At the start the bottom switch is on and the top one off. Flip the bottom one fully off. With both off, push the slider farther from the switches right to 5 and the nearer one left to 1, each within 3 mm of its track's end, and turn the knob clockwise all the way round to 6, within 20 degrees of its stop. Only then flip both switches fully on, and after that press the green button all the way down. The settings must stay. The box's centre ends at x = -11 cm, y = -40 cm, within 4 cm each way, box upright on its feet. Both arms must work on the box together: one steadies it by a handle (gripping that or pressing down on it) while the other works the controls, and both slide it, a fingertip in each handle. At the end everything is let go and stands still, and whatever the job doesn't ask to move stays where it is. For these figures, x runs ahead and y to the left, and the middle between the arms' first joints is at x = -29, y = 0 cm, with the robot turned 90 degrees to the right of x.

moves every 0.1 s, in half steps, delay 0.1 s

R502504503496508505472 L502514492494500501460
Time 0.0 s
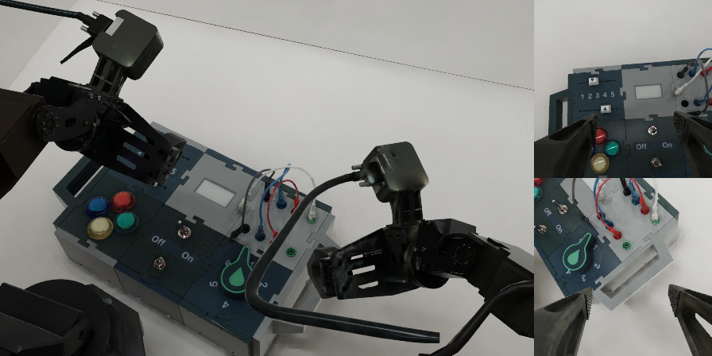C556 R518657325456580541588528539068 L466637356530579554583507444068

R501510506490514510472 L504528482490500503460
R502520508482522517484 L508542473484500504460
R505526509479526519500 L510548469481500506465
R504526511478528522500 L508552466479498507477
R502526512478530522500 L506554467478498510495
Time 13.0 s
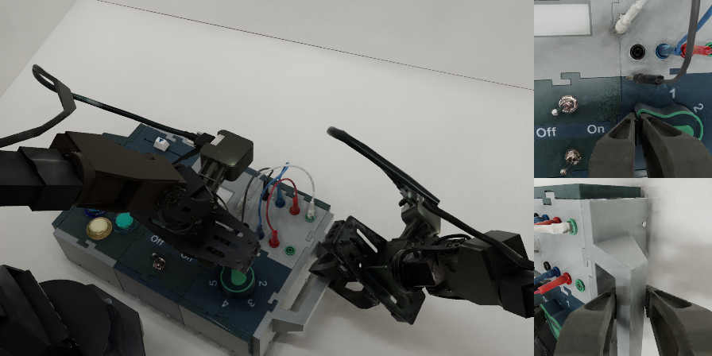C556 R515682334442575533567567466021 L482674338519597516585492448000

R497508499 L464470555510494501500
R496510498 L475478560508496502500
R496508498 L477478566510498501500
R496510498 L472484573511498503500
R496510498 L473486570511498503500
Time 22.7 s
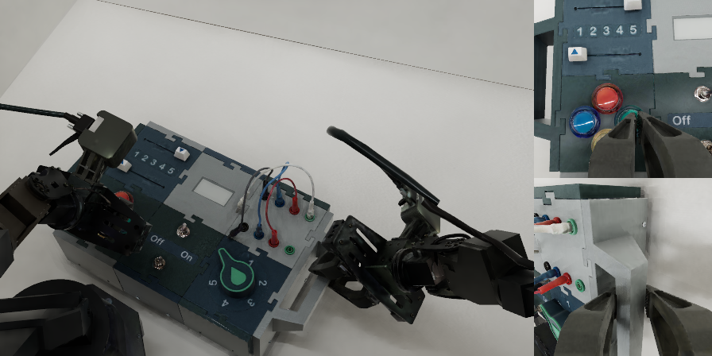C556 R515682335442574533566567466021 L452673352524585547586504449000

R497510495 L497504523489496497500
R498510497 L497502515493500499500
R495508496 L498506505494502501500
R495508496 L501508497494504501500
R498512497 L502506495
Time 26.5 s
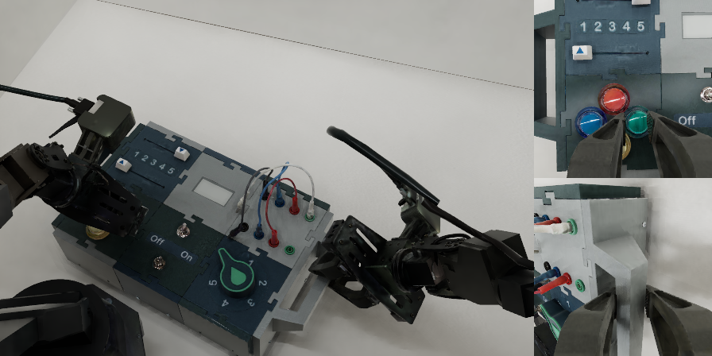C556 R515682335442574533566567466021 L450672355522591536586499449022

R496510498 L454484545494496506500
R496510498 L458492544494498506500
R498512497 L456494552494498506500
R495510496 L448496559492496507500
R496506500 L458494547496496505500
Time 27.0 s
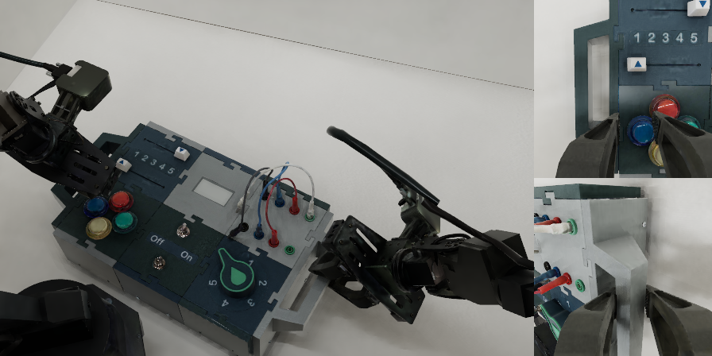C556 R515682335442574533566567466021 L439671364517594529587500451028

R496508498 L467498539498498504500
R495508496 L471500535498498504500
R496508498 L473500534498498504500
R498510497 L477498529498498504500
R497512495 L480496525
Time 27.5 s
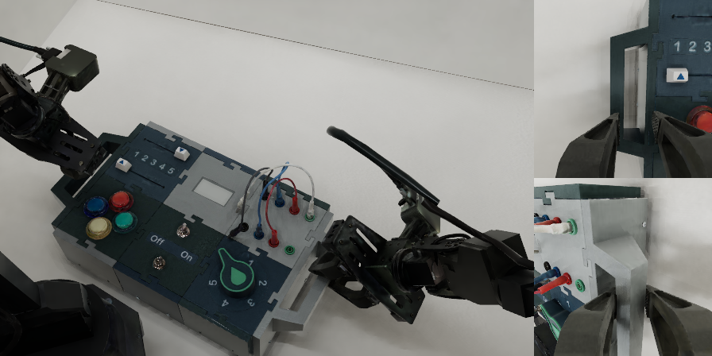C556 R515682335442574533566567466021 L433673371514596524587499451028

R498510497 L483496523502498503500
R498510497 L486498520
R499510498 L488500519
R497512495 L487502521505498502500
R498512497 L490500519
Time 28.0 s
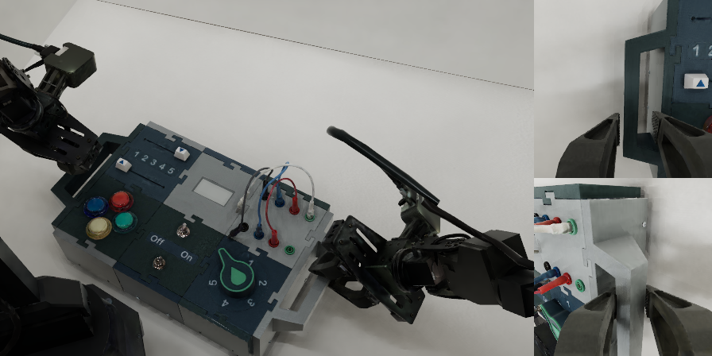C556 R515682335442574533566567466021 L431675374513597522587499451028

R498510497 L490494515505498502500
R496508498 L493490511505500502500
R495508496 L494488510
R496508498 L494488510
R498510497 L494486510505498502500
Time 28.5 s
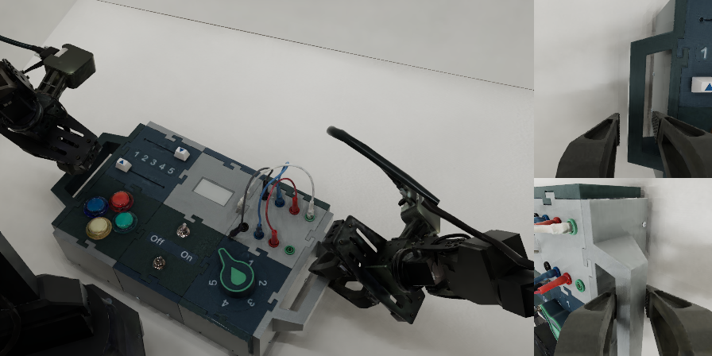C556 R515682335442574533566567466021 L430676374513597522587500451028

R498508497 L496488509
R495510496 L497488511
R498510497 L494486510505498502500
R498510497 L496488509
R498510497 L496488509
R497512495 L496488509
R498508497 L495486512505500502500
R497508499 L498488508
R498512497 L496488509
R497510495 L497490506
R498512497 L496488509
R496508498 L496488509
R498510497 L498488508
R498510497 L496486509505498502500
R498510497 L494488510
R498510497 L496488509
R495510496 L496486509
R496510498 L498488508
R497508499 L496488509
R496508498 L496488509
R498504497 L501496511504502500500
R499500498 L510506513
R497496495 L508514507504504500500
R497490495 L506522499502502499500
R498484497 L503520498
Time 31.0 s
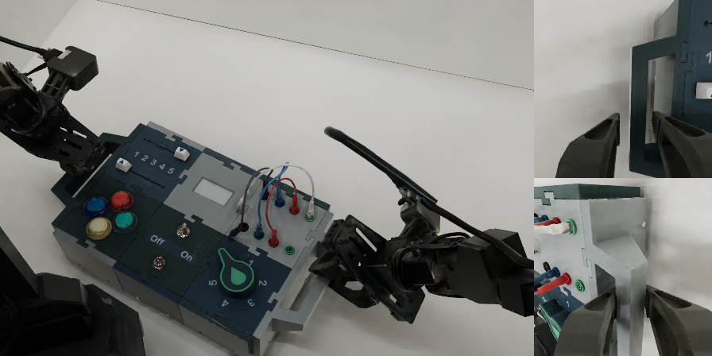C556 R515682334442575532567566466021 L431679375513597523587500451028

R499480498 L498512504503498501500
R496482498 L499502503503500501485
R496482500504496500490 L499496503503500501485
R494480501506496499490 L502494499503500501491
R497480502506498499490 L495492503
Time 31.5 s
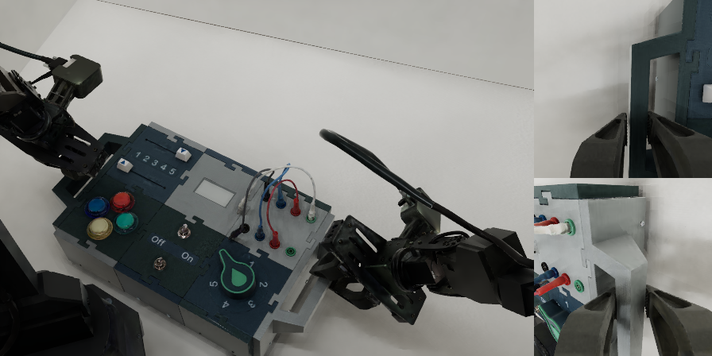C556 R515682334443576531567565465021 L431682375514597522587499450015

R496482500504496500490 L495494503
R496482500504496500490 L495494503
R504480507505496502490 L504492511
R516480516505496502490 L512490521505500502500
R534480527 L532490528
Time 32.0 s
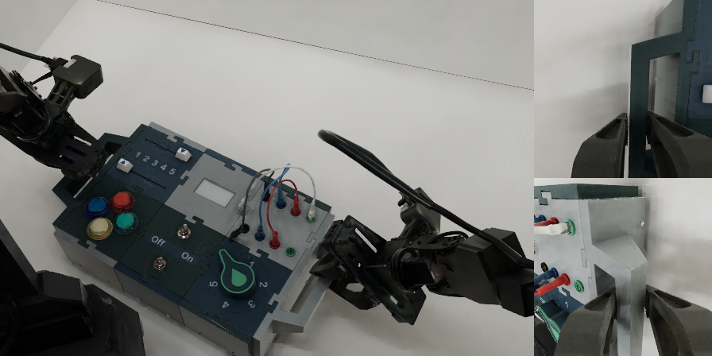C556 R515682334443576531568565465021 L432682375514597521587499451014

R551476538507498501490 L548486540505502502500
R561478546507500501490 L557486544505502502500
R561478551507500501490 L557484548508502502500
R561478551507500501490 L555484549508502502500
R561478551507500501490 L557484548507502501500
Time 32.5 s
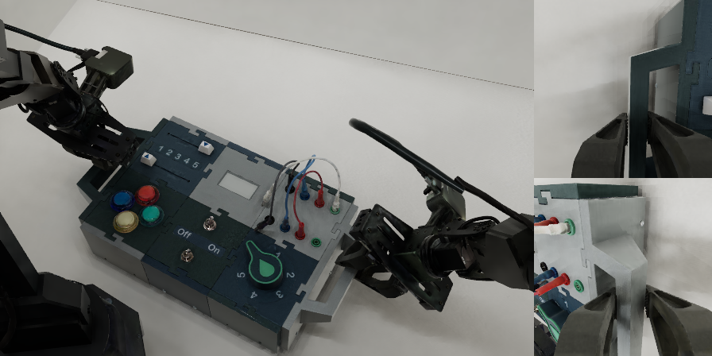C556 R525682338443577530569564466021 L442682380513597521587499451014

R564480549 L557484548507500501500
R565480550505500502490 L558482550509500500500
R564478551505500502490 L558482545507502501500
R565478550507502501490 L560484544506502499500
R566478552507504501490 L560484544506504499500
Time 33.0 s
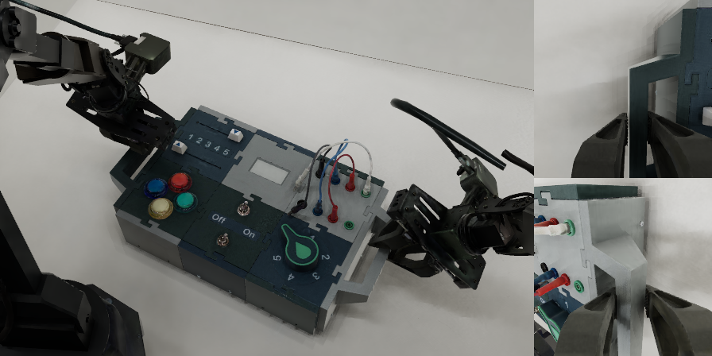C556 R536682345442577529569564466021 L453682387512597521587499451014

R568478551507504501490 L561484543506502499500
R571478552507502501490 L562482545506502499500
R573480551505502502490 L564480544506502499500
R574478553507504501490 L566480543506502499500
R576482549504506500490 L567482540506504499500
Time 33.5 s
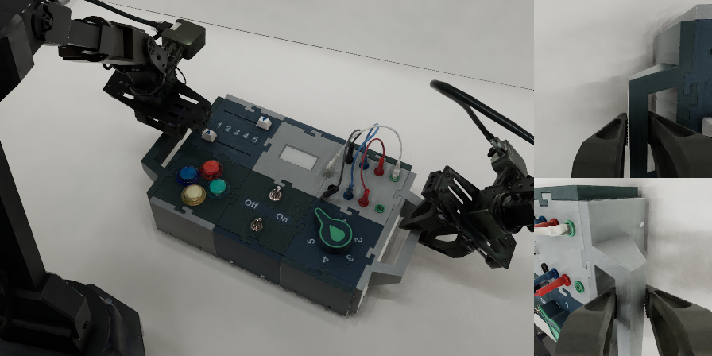C556 R547682352442576528569565468021 L464683394512597521588500452014

R572478549507506501490 L562480541508502498500
R568480547507506501490 L560480537508504498500
R559480540505506502490 L548480532506504499500
R554482534504506500490 L544484525506504499500
R542484525504506500519 L530482517505502497514
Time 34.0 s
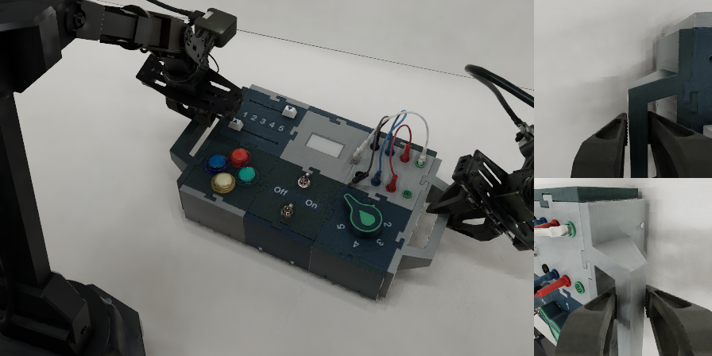C556 R556682358442576528569565469021 L474683400511597521587501451015

R532482521504506500519 L522480515507502496514
R528484516504508500515 L514480513505500497509
R510482513 L510478513508500498500
R504484511 L512480509505502497500
R501484511 L514478508505502497500
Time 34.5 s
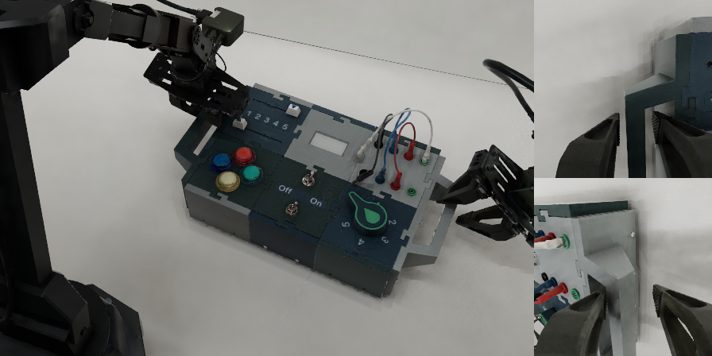C556 R561682359443576530568565466039 L476684401511597521587501451028

R501484511 L509478508505500497500
R503470498 L501464502505500497500
R506462487 L488450491
R521434481504500500508 L488412495508500498511
R541414479504500500508 L492382502508498498511
R550392483506500499526 L490370503508498498535
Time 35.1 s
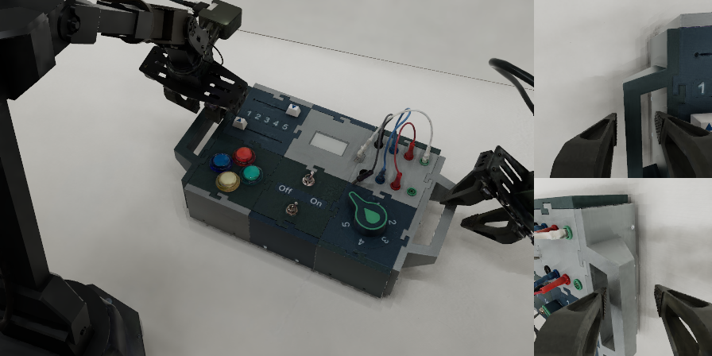C556 R563679357442576530568565465044 L475677399511597521587500451035

R550378488508498498522 L493364504510498497530
R535386489508498498512 L493378504510498497518
R527398494508498498500 L494396501508498498500
R515424503508498498500 L495430503508498498500
R508446507508498498500 L497450506508498498500
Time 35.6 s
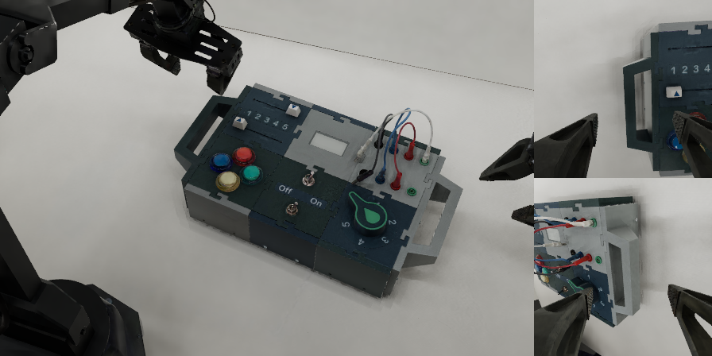C556 R571662353442576530567565465067 L474658398511597521587500451067

R503462510508498498500 L497464511508498498500
R501464511510498497500 L500470512508498498500
R502466508508500498500 L500470512510498497500
R502466508508500498500 L500470512507498496500
R501466511508498498500 L500470512508498498500
R500468509508498498500 L499472510508498498500
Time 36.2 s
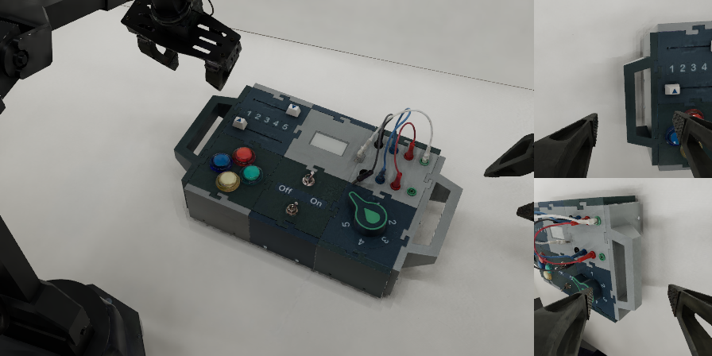C556 R572661353442576530568565465067 L474656398511597521587501451067

R500470509508500498500 L501472511510500497500
R500468509508500498500 L500474509508500498500
R500468509508498498500 L499474510508498498500
R500468509508498498500 L498472508508498498500
R500468509508498498500 L499472510508498498500
R500468509508500498500 L500472509507498496500
R500466509508500498500 L499474507507498496500
R500468509508498498500 L499472510508500498500
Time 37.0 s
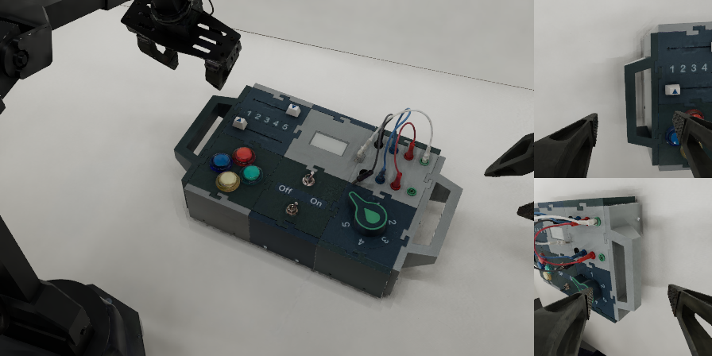C556 R572661353443576530568565465067 L474656398511597521587501451067

R500466509508498498500 L499472510508500498500
R498468508509498500500 L499472510508500498500
R500468509509498500500 L499472510508498498500
R500468509508498498500 L499472510508498498500
R500470509508500498500 L499474510508500498500
R499466510508498498500 L499474510508500498500
R503466510508500498500 L500472512510498497500
R500468509508500498500 L500472509508498498500
R500468509508498498500 L499472510508500498500
R500466509508498498500 L499472510508500498500
R499470507508498498500 L499474510508500498500
R500468509509498500500 L499470510510498497500
R499468510509498500500 L499472510508498498500
R500466509509500500500 L499472510508500498500
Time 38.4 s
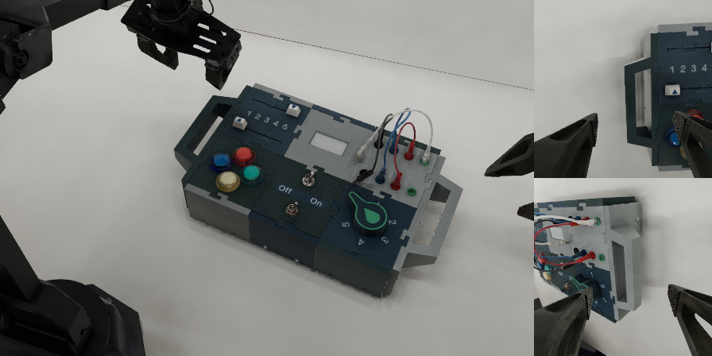C556 R572661353443576530568565465067 L474656398511597521587501451067

R499466510508498498500 L498472508508500498500
R500470509508498498500 L500472509508500498500
R500468509508498498500 L500474509508498498500
R499470507508498498500 L500472512510498497500
R500468509508500498500 L500472512510500497500
R500468509508498498500 L500472509508500498500
R500468509508498498500 L500472509508500498500
R499468507508498498500 L499472507507498496500
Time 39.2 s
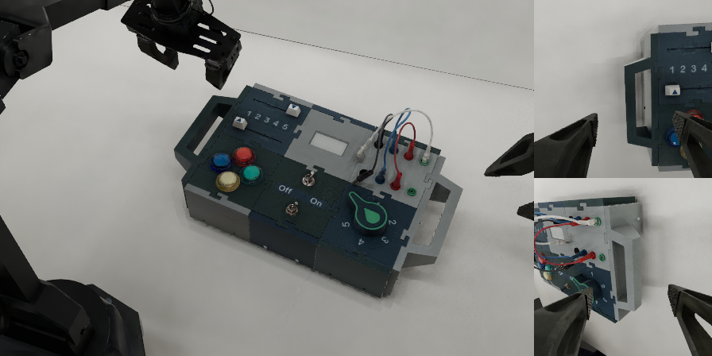C556 R572661353443576530568565465067 L474656398511597521587501451067

done
